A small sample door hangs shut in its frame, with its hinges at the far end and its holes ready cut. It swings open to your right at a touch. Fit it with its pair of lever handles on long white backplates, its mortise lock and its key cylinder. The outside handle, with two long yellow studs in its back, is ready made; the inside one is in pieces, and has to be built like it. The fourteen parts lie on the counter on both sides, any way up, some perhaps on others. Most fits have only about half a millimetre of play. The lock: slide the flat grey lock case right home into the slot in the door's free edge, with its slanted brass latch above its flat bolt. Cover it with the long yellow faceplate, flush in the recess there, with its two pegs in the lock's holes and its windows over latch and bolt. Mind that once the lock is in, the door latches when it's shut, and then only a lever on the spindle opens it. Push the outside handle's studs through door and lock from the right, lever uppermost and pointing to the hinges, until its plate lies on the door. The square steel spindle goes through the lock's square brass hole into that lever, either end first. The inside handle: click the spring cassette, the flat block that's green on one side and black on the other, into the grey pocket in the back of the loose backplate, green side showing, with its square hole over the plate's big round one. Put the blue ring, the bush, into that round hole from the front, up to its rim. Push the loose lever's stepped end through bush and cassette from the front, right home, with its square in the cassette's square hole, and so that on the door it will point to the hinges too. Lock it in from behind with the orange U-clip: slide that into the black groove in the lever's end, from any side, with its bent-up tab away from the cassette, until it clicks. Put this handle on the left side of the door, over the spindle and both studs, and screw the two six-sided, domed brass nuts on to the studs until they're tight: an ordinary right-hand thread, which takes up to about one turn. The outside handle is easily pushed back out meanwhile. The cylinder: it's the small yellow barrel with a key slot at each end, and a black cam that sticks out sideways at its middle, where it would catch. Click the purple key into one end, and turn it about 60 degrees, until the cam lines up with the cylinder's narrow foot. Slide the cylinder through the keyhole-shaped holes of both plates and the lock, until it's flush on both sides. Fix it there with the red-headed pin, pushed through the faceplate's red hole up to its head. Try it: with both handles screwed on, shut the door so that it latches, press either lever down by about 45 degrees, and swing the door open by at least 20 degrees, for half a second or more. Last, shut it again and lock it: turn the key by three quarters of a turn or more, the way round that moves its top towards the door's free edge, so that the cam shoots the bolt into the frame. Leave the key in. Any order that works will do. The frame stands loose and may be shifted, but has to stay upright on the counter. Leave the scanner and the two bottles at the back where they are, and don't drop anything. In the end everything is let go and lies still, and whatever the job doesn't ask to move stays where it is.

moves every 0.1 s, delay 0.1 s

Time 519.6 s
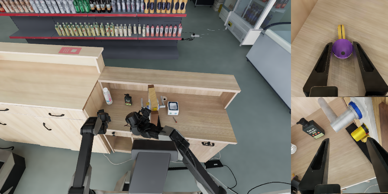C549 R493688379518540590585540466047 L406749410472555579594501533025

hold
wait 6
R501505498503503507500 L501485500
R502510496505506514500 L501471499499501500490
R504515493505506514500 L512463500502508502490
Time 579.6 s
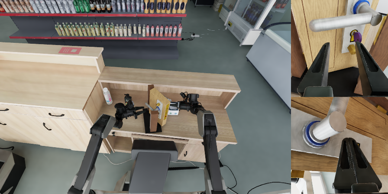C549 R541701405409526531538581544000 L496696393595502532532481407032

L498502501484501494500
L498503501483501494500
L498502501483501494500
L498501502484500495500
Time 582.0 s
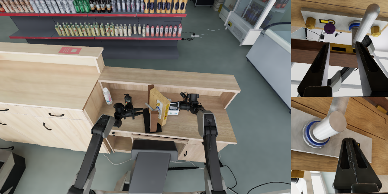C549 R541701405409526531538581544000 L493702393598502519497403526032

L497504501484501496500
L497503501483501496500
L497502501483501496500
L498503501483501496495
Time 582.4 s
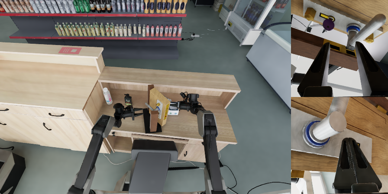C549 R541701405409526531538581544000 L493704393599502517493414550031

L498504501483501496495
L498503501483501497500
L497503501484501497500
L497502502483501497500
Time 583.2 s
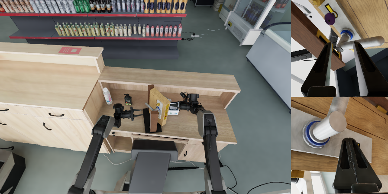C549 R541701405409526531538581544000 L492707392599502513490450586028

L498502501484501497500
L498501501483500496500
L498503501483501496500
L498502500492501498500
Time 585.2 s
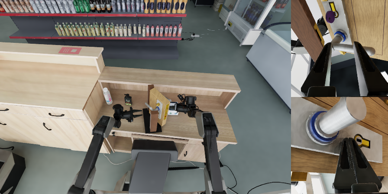C549 R535701400410526534540581544000 L491708392599500511490476596028

R479498484
R480498486
R486498491
R488499493
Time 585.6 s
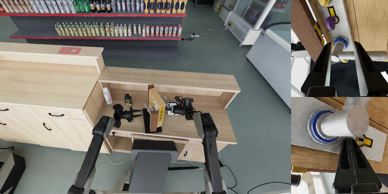C549 R529701396409526533539581544000 L491708392599500511490476596028

R490499494
R489500493
R490500494
R490501494
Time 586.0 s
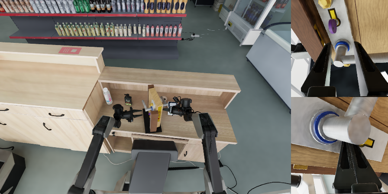C549 R526701395409526533539581544000 L491708392599500511490476596028

R490501494
R490501494
R491501495
R494501496
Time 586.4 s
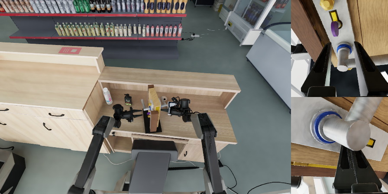C549 R523701394409526533539581544000 L491708392599500511490476596028

R497501497
R498501498
R498501498
R498500498
R498501498
R498501499
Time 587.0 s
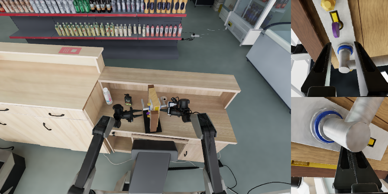C549 R523701393409526533539581544000 L491708392599500511490476596028

R498501499
R498500499
R498500499
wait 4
R497500499
R494500498
R493500498
R493500497
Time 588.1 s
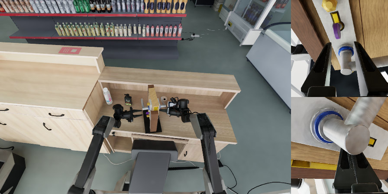C549 R521701393409526533539581544000 L491708392599500511490476596028

R493500497
R495501498
R494501498
R500500500
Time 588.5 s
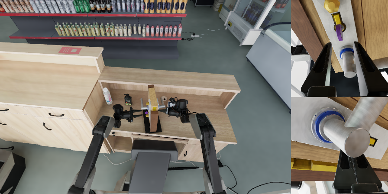C549 R520701393409526533539581543000 L491708392599500511490476596028

hold
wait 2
L508498500499500500500
L515498499498500500500
L513498499
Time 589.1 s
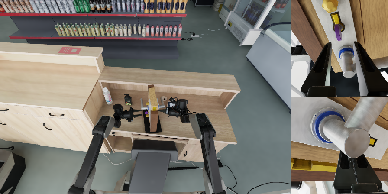C549 R520701393409526533539581544000 L492708393599500512488476596028

L514499498
L512499500499501500500
L509500500
L509501499
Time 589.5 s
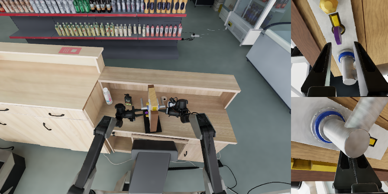C549 R520701393409526533539581544000 L496707393599500511489476596028

L509502500
L509501500
L509501500
L509501500
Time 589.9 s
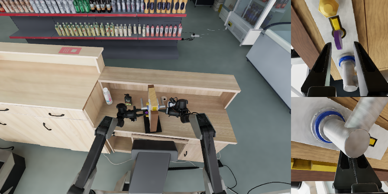C549 R520701393409526533539581544000 L498707394599500511489476596028

L509502499
L507502499499500500478
L504501499499500500478
L502501499499500501491
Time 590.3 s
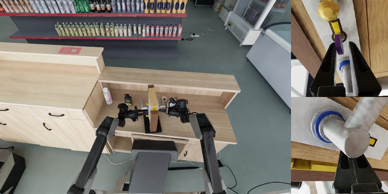C549 R520701393409526533539581544000 L500707393599500510490477597006

hold
hold
hold
L500500501500500500490
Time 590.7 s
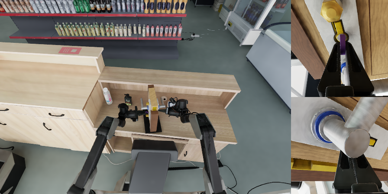C549 R520701393409526533539581544000 L500707393599501510490477597005

hold
hold
hold
hold
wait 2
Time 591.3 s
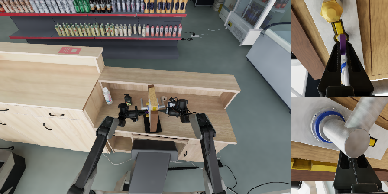C549 R520701393409526533539581544000 L500707393599501510490477597005

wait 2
L500500500523500503496
L500500500545500506496
L500500500550500507496
L501501500550500507496
L500500501550500507496
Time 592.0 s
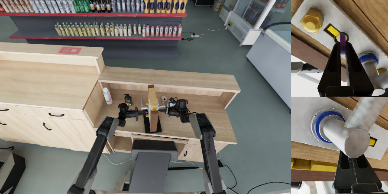C549 R520701393409526533539581544000 L500707393599501510495417556005

L500500501551500507496
L500499501551499507496
L500499501551499507496
L500500501550499508496
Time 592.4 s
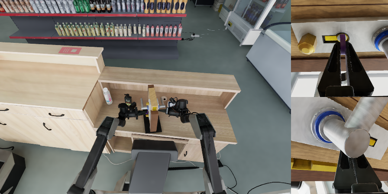C549 R520701393409526533539581544000 L501707392599501510504405470005

L500500501551499508496
L500499501550500507496
L500499501550500507496
L500499501551500507496
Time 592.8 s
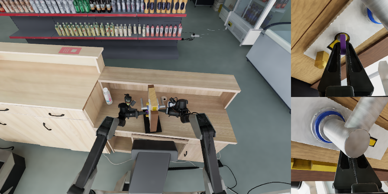C549 R520701393409526533539581544000 L501707392599501511510446416005

L499498501551500507496
L500498501551500507496
L500498500550500507496
L500499500550500507496
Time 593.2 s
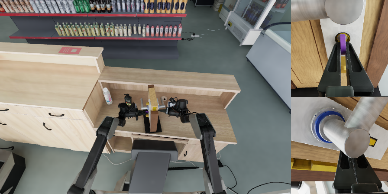C549 R520701393409526533539581544000 L501708392599501511510522403005

L500499500551499507496
L500499500551500507496
L499499500551500508496
L499500499550500508496
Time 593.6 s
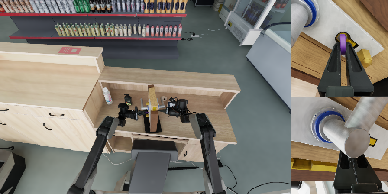C549 R520701393409526533539581544000 L501708393599501511504591458005

L500499499549500507496
L500499499550500507496
L500500500551500507496
L500500500551500507496
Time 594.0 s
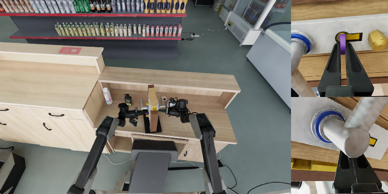C549 R520701393409526533539581544000 L501708393599500511496594534005

L500501499551500507496
L500501499550500508496
L500501500550500508496
L500501500527500504496
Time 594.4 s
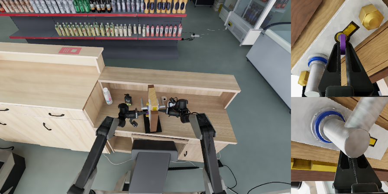C549 R520701393409526533539581544000 L500707393599501511490547588005

L499501500505500501496
hold
hold
R508501499 L501501499499500500514
R516501498 L501502498499500500508
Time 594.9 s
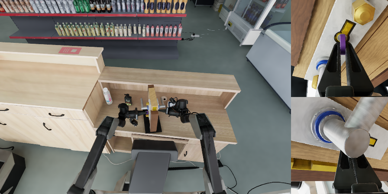C549 R520700392408525531538581545000 L500708393599501511490545589008

R525500490499502499514 L500502497500500500515
R533498484500504499508 L500502498500501500510
R533495486501505499500 L500501498499501500506
R533494486502505499540 L491499497
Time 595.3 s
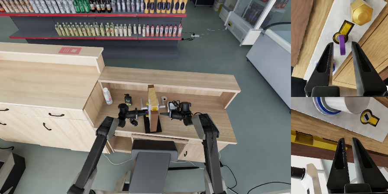C549 R526701384408525529536582544008 L500708393599501512489545589023

R534494482502504499540 L481499496500501500500
R534496483501504498540 L479498497
R524496494501505498530 L469500498501499500512
R514496503501505498517 L466500494501500500512
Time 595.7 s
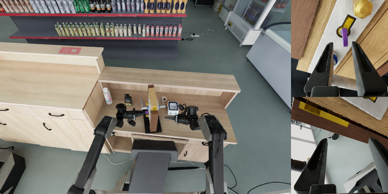C549 R534700376408525530536582545067 L492707391600500510491544589032

R509498505501504499506 L466501493500500500506
R508499505500503499500 L479501496
R508501505500504498500 L485501494499500500540
R508501505500504498500 L485501491499500500540
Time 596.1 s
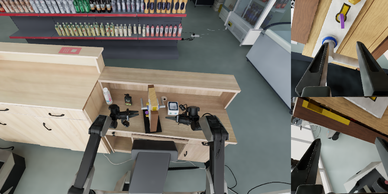C549 R535700376408525530537582544070 L483707390599500511490544589049

R507499504 L485500490499500500530
R504500503 L487500492499500500511
R502500502 L488500494
L491500494
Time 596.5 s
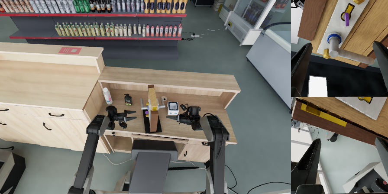C549 R536700377409526532539581544070 L479707387599500511490545589079

L493500494
L493501495
L492501495
L492500496
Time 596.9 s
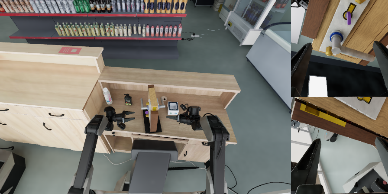C549 R536700377409526532539581543070 L476708385599500511490545589079

L495500497
L498500498
hold
hold
